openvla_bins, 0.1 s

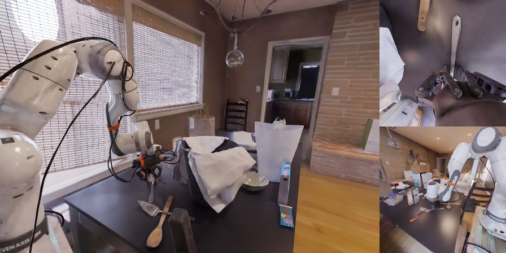R -202 308 994, 15 96 23, -98 18 -12, 39. Camera 537, 2 -98 -21

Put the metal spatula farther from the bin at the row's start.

128 127 128 129 128 128 91
